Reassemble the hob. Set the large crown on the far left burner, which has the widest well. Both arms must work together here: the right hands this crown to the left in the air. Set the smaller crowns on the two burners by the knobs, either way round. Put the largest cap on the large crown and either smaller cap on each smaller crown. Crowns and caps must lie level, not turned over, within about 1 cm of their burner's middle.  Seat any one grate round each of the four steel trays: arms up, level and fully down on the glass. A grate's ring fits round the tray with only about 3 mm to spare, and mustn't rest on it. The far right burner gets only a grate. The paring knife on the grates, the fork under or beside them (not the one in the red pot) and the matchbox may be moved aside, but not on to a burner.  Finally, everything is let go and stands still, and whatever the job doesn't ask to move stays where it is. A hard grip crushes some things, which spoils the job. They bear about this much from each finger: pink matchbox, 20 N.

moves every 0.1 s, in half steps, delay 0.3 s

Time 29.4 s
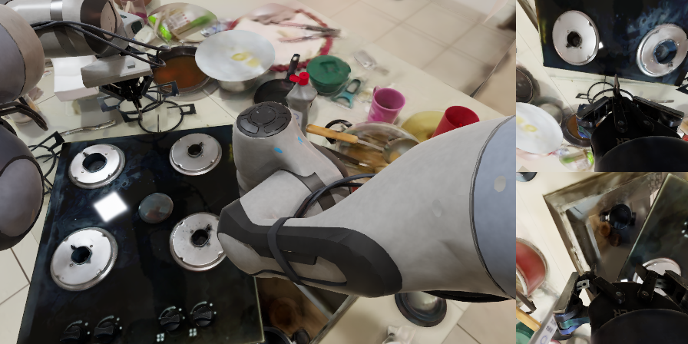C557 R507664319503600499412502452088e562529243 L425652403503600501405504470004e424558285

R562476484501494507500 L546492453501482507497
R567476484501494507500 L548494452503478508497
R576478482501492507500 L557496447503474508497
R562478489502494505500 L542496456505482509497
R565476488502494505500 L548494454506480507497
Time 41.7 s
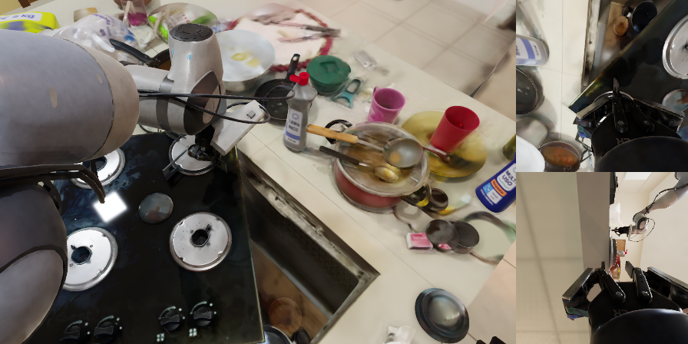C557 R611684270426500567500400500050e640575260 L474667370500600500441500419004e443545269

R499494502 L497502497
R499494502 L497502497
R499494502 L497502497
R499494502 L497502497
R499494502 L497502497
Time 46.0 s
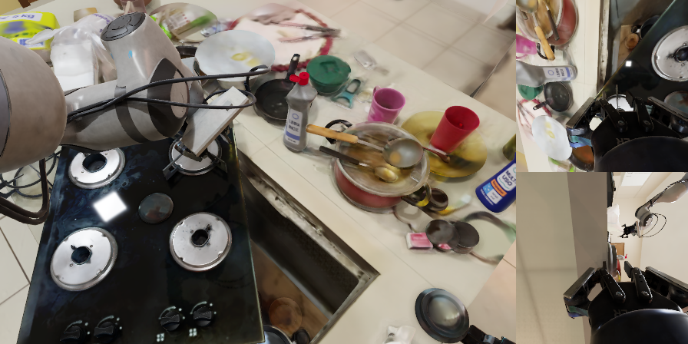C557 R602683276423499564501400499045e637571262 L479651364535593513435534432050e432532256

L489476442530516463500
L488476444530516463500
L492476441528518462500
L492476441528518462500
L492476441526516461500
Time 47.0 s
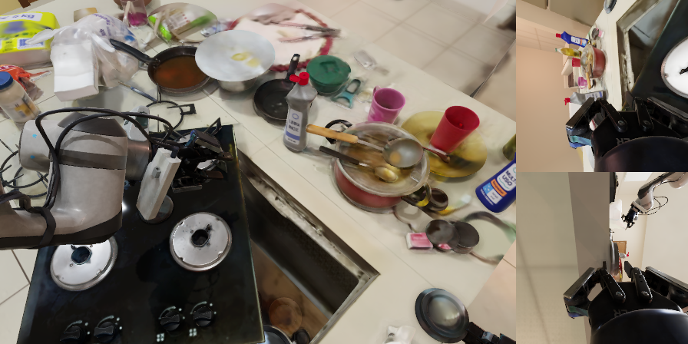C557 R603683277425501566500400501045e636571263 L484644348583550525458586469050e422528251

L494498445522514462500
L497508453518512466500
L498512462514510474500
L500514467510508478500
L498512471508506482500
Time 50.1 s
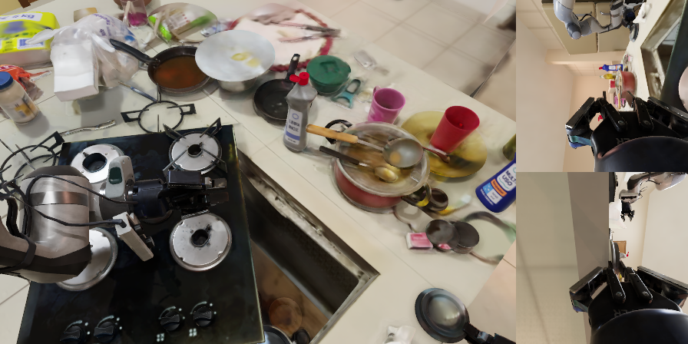C557 R603683277425500566500400500020e636571263 L486639332599500514500600500050e415535264

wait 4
R501482498
R504462495
R505442494
R506424492
R503414488
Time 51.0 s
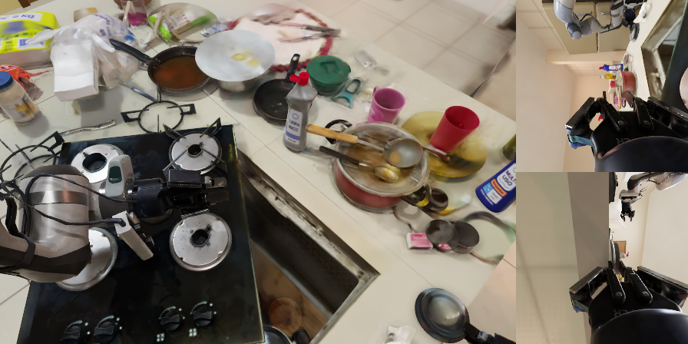C557 R603682277425500566500400501020e635568262 L486639332599500514500600499050e415535264

R501412487
R497432488
R494454489
R492474488
R491488487
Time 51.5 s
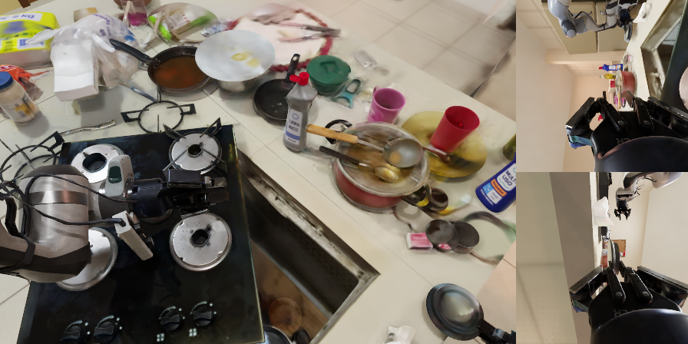C557 R605671277426501567500400501020e632560259 L485639332599500514500600499050e415535264

R491494485
R494496489
R499498493
hold
hold
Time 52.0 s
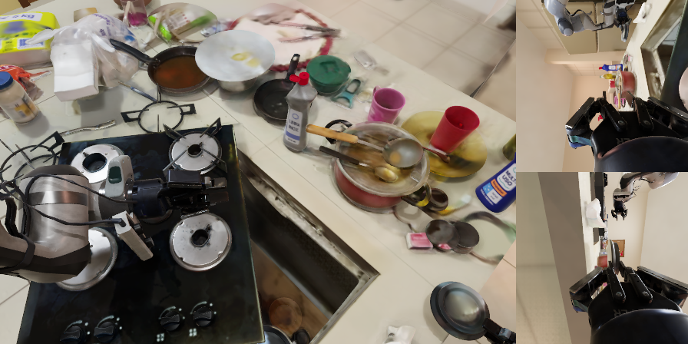C557 R604669276425500566501400501020e631557257 L485639332599500514500600499050e416535264

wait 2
R474472523503496499490
R446446546503492499490
R420422565501488498490
R406408580499486497490
R410416582499490497490
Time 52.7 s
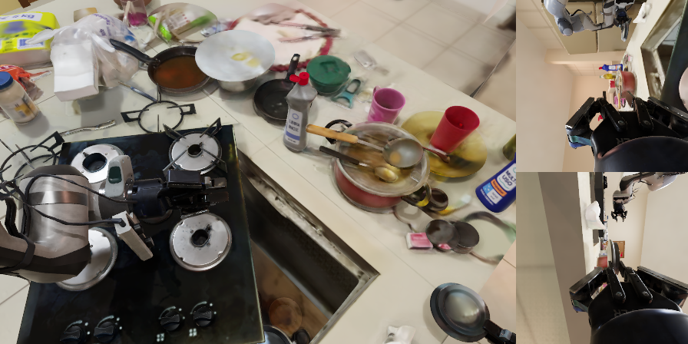C557 R602667277424499565500400500020e627553256 L485639332599500514500600499050e416535264

R418426579499494497490
R428440571498498499490
R433456566496500498490
R433466566496502500490
R430470567497500501490
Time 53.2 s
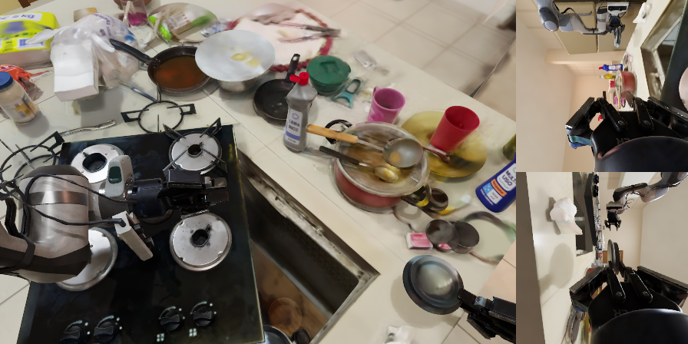C557 R585652288416499555500400498020e613539252 L485639332599500514500600499050e416535264

R425476567497500501490
R423482568497500501490
R424486566498500499490
R424488566498498499490
R424488566
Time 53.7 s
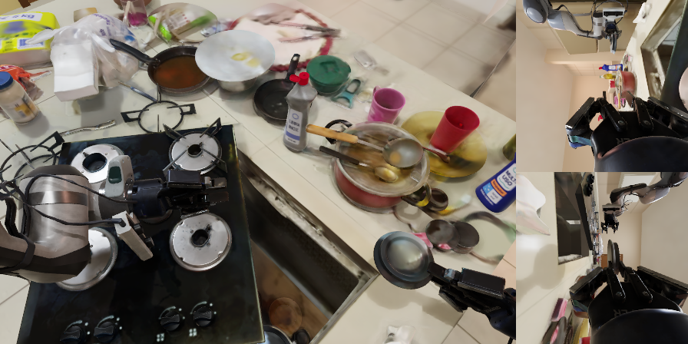C557 R570645299414499551500400499020e602532246 L485639332599500514500600499050e416535264

R424488566497500501490
R421490567497500501490
R421490567497498501490
R422490570
R423490573497498501490
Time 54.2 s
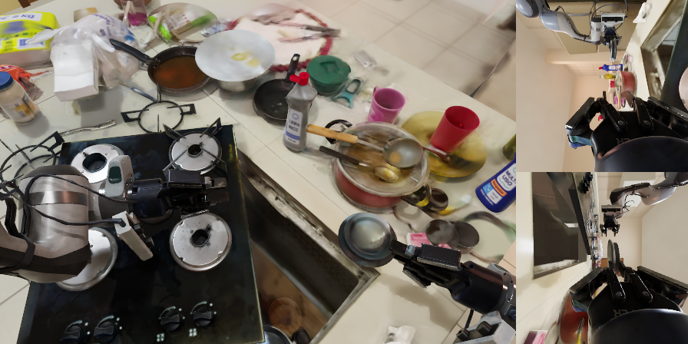C557 R554643307411500546500400498020e595530246 L485639332599500514500600499050e416535264

R421490576497498501490
R421490576497496501490
R419490577
R418490579497498501490
R421492576497498501490
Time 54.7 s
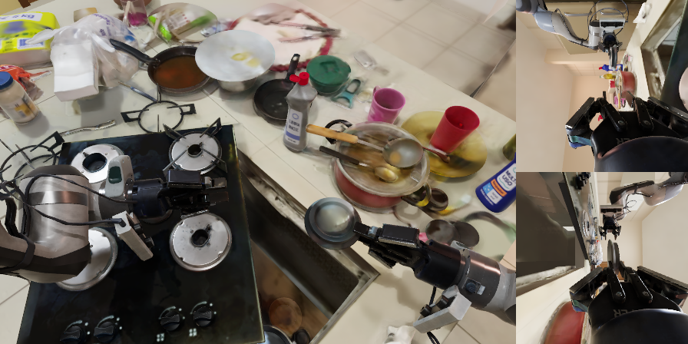C557 R539641316409500542499400499020e588529247 L486639332599500514500600499050e416535264

R441494563
R449498558
R457500555498502504490
R459502552
R462504551
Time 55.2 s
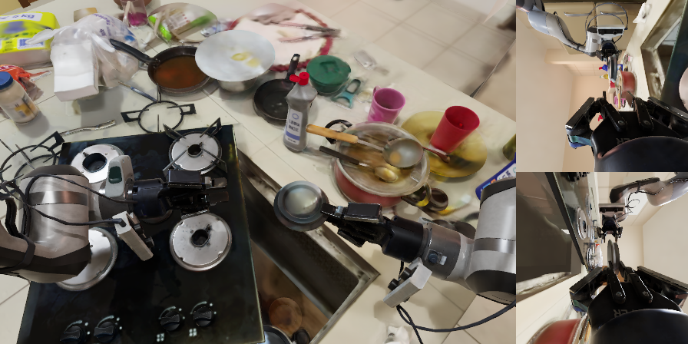C557 R527639322408501538498400499020e584529248 L486639332599500514500600499050e416535264

R464508550496504505490
R468510547496504505490
R470512546496504505490
R471514544496504505490
R471514544496504505490
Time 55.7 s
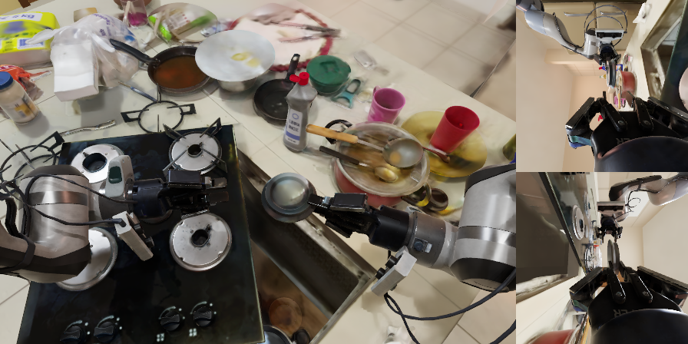C557 R522637326407501537498400498020e582529248 L486639332599500514500600499050e416535264

R471516544496504505490
R477516540496504505490
R481516537496504505490
R486516535498506505490
R487516534498506505490
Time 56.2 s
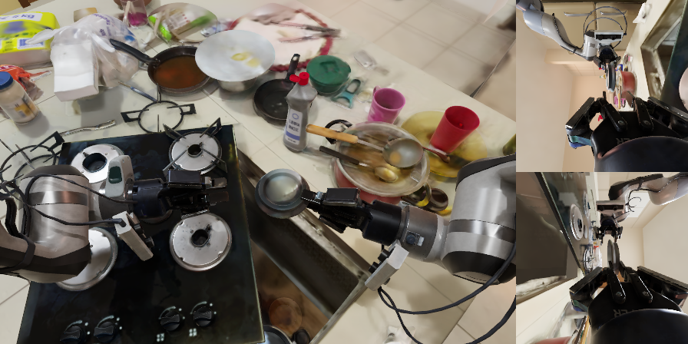C557 R519637327407502536498400498020e581529248 L486639332599500514500600499050e416535264

R487516534498506505490
R487516534498506505490
R488516527498504504490
R492516518
R498512510
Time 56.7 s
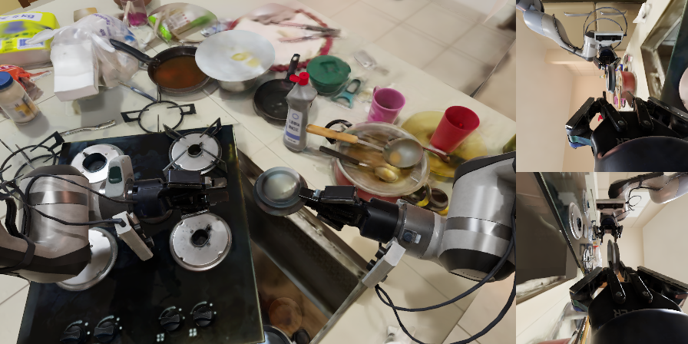C557 R518637329407501537499400499020e581530250 L486639332599500514500600499050e416535264

R502504505
R504496500
R503492497
R504490495
R504492495
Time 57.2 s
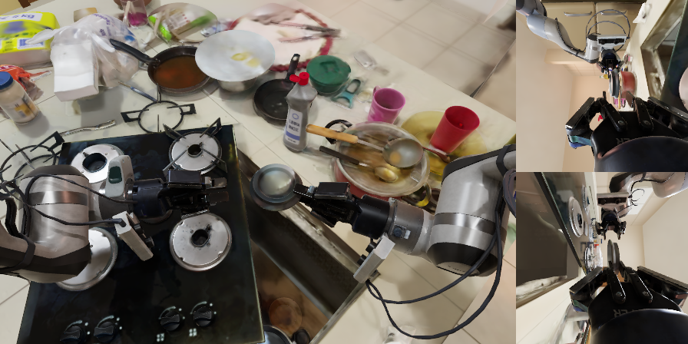C557 R517640332407501538500400500020e580532253 L486639332599500514500600499050e416535264

R504492495
R504492495
R502492495
R502492495
R501492494
R501494492
R500496491
R501500494
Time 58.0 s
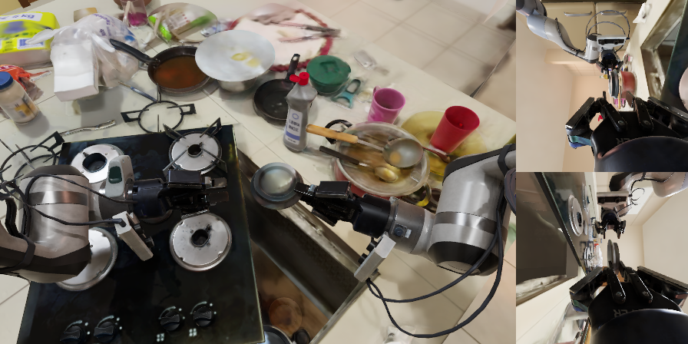C557 R517639333407500538499400499020e581532253 L486639332599500514500600499050e416535264

R500500496
hold
hold
hold
hold
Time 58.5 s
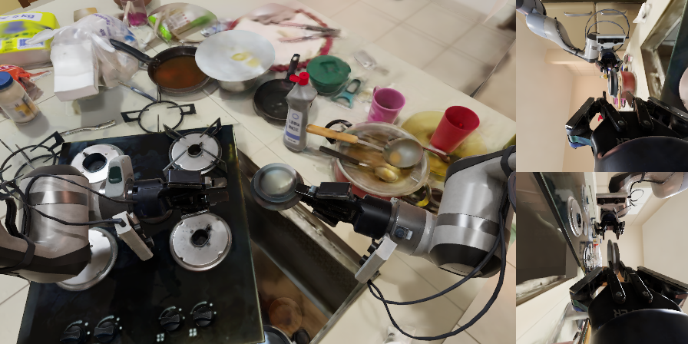C557 R518639332407500538500400499020e581532252 L486639332599500514500600499050e416535264

L523502504
L541504506
L553506509
L550504512
L544504514
L536504517
L531504519
L527504519
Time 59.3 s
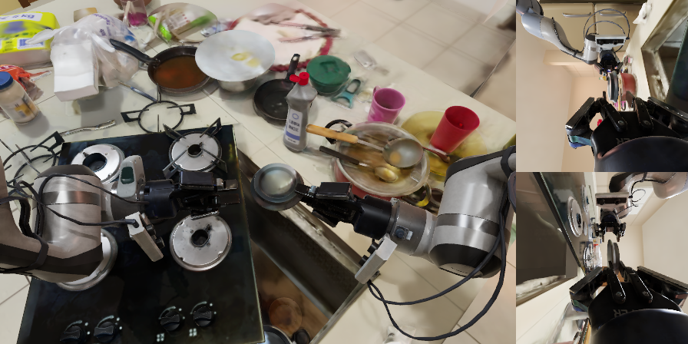C557 R518639332407500538500400499020e581532252 L493639331599501512499600499050e418535264

L525504518
L525506518
L527506517
L529506518
L525506518
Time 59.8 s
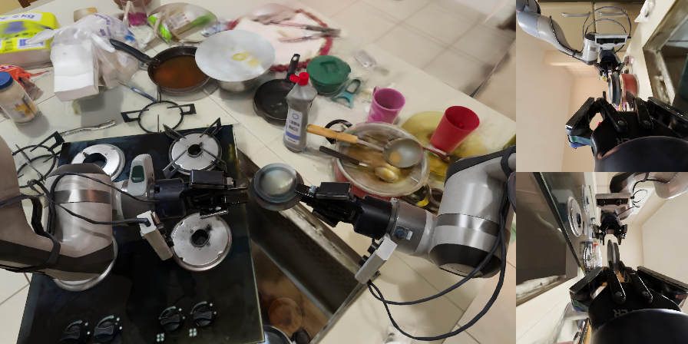C557 R518639332407500538500400499020e581532252 L496639332599502512498600500050e420535264

L519508517
L512508517
L508508517
L508508517
L508508517
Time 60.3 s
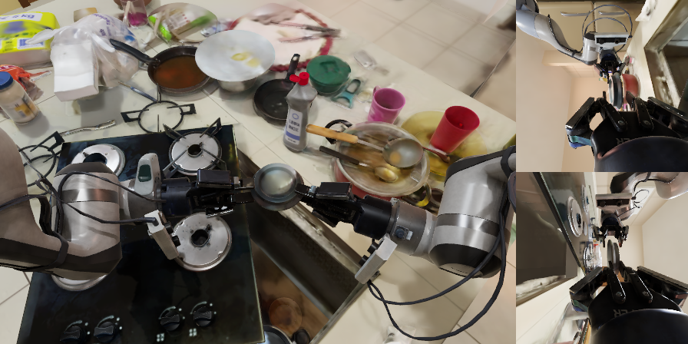C557 R518639332407500538500400499020e581532252 L499639332599502512498600500050e420535264

L509510515
L506510511
L503510508
L499506506
L497502503
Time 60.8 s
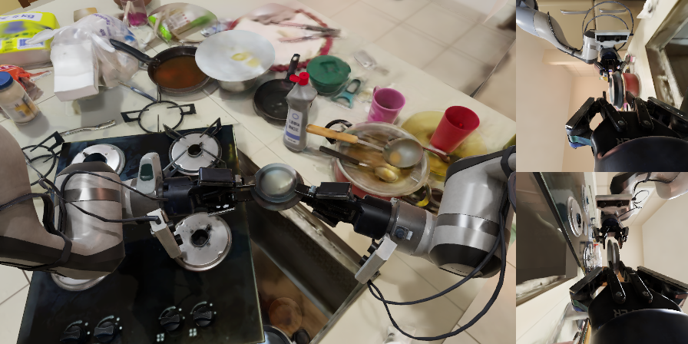C557 R518639332407500538500400499020e581532252 L500639333599501513499600499050e421536265

L496496500
L496494498
L497492497
L499492497
L500494496
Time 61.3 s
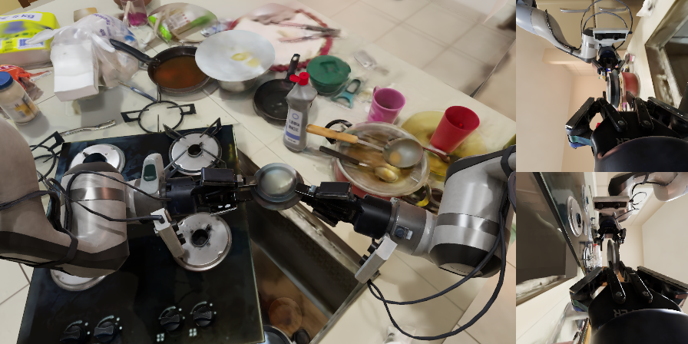C557 R518639332407500538500400499020e581532252 L500641334599501514499600499050e421537266

L500494496
L500494496
L497494497
L497494497501500498460
L497494497501500498460
L497496497500500500460
L497498497500500500465
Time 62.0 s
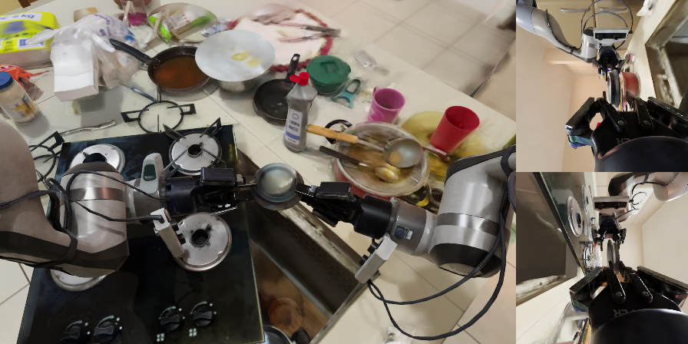C557 R518639332407500538500400499020e581532252 L500640334599500514500600499042e420537266

L500498496500500500480
R500504500 L500498496502500501479
R500504500 L500498496502500501480
R500504500 L500498496
R500504500 L500498496
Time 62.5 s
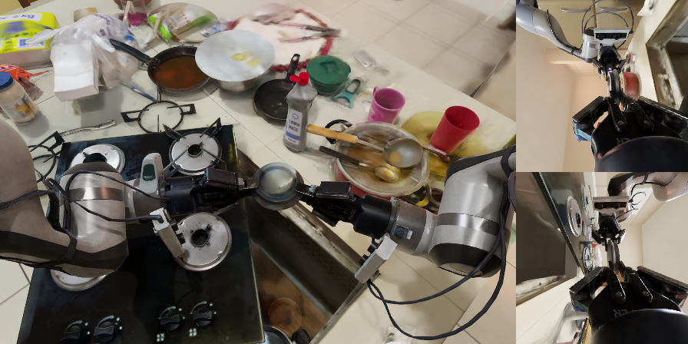C557 R517639332407500538500400499020e581532252 L500640334599500514500600500021e420537266

R500504500 L500498496
R500504500 L500498496
R502504501 L500498496
R502504501
R502504501
R502504501
R504504502
R503504503
R503504503
R503504503
R503504503
R503504503
R503504503
R503504503
R503504503
R503504503498502499540
R504504502498502499540
R504504502498502499540
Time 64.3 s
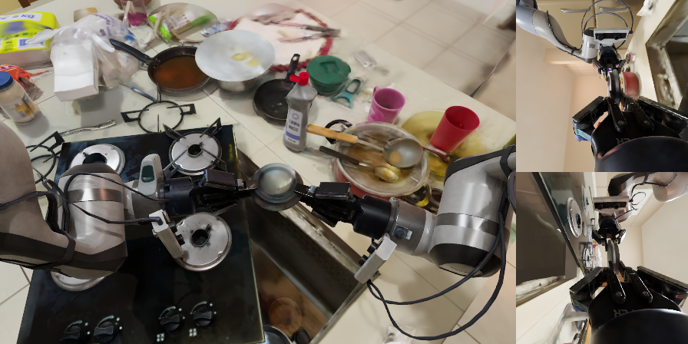C557 R517639331407500537500400499020e581532252 L500640334599500514500600500021e420536266

R498496499499500502540
R492490499500498504531 L495506506
R490488498500498504519 L493508510
R491488496500498504507 L495508511
R491490496 L496508509
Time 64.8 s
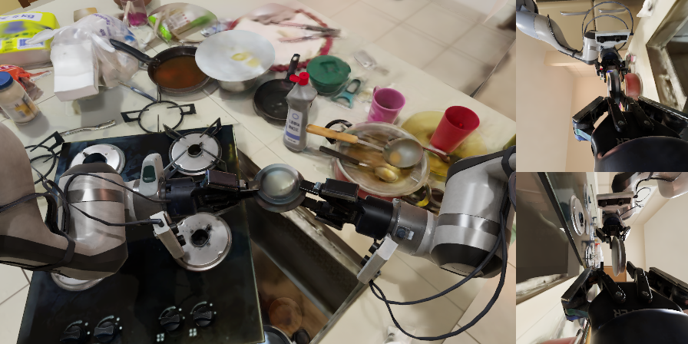C557 R519640332408502539498400500071e581532253 L500639333599500513499600502021e421536265

R492494494 L499508506
R494496495 L499506506
R497498497 L502506505
L502506505
L502506505
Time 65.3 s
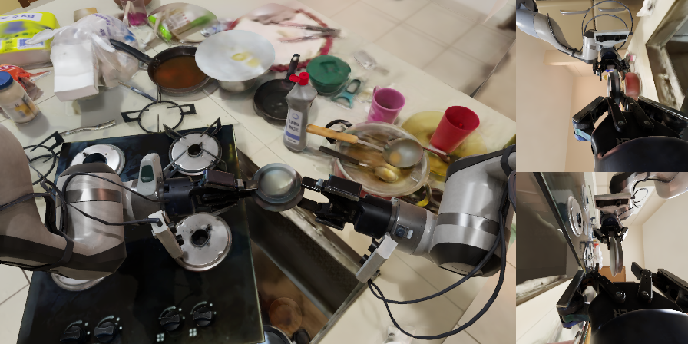C557 R518639332407500538500400500074e581532253 L500639333599500514499600501021e421536265

L501506507
R530500487 L472504505
R557500476 L442502502
R584500466 L414500496500498500490
R573498465 L427496491
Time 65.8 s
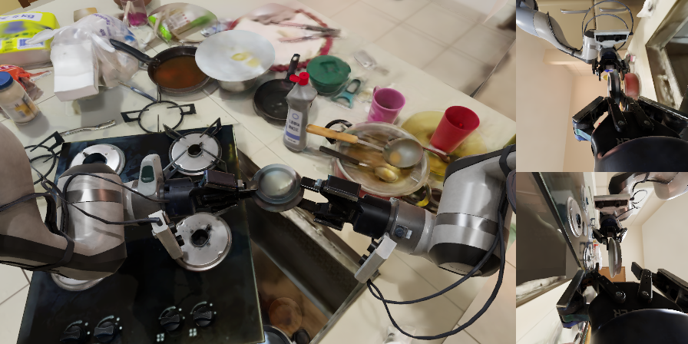C557 R518639332407500538500400500074e582532253 L498640334599501514499600500021e419536265

R578498463502498496500 L426494495498496499490
R577498456504496491500 L425494496497492503490
R586500451505494489500 L419494500496488505490
R569494459506496492500 L437490493498492504490
R567496460509494484500 L432486495498490505490
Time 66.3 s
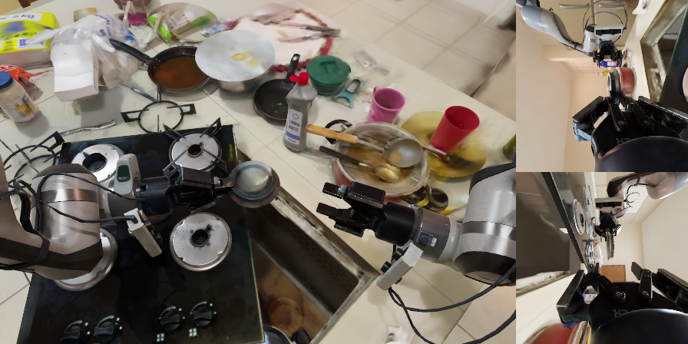C557 R532641328407501538499400502074e585532252 L484642337598502520498600498021e415536266

R562504460513492477500 L427482495498488505490
R567510458516488470500 L416480501497486507490
R554508468513492475500 L434478494499490508490
R555510470512490473500 L432478495498488510490
R554516472514488469500 L429482496497486512490
